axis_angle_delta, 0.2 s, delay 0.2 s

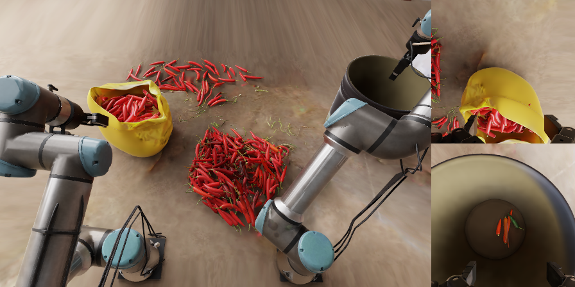R 634 -692 403, 0 0 -100, -73 69 0, 88. L 321 417 422, 48 0 -88, 0 100 0, 87. Camera -157 36 1031, 56 -2 -83, 1 -100 3

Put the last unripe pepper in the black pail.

done
